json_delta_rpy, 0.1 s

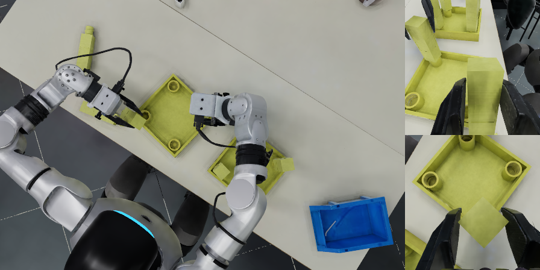R 317 36 114, -27 51 -82, 88 47 0, 42. L 208 159 140, 0 -89 -46, -100 -1 2, 31. Camera 228 -22 1043, 4 3 -100, 55 -83 0

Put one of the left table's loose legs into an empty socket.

{"right": {"grip": 0.00}, "left": {"position": {"x": 0.2, "y": -14.0, "z": 2.9}, "rotation": {"roll": -3.7, "pitch": 0.1, "yaw": 0.1}, "grip": 0.00}}
